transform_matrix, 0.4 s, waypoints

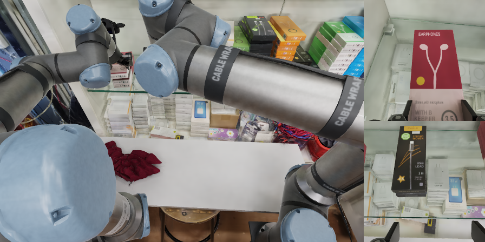R 462 67 392, 52 1 -85, 2 -100 0, 88. L 551 282 328, 57 6 -82, 11 -99 1, 62. Camera -119 -6 773, 66 4 -75, 4 -100 -2
right matrix: 0.853 0.017 0.522 0.462 0.014 -1.000 0.010 0.067 0.522 -0.001 -0.853 0.392; gripper: 0.088
left matrix: 0.813 0.115 0.571 0.551 0.098 -0.993 0.059 0.282 0.574 0.008 -0.819 0.328; gripper: 0.062

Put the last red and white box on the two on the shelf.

right matrix: 0.854 0.017 0.521 0.463 0.014 -1.000 0.009 0.067 0.521 0.000 -0.854 0.392
left matrix: 0.811 0.115 0.573 0.556 0.098 -0.993 0.060 0.281 0.576 0.007 -0.817 0.326; gripper: 0.024
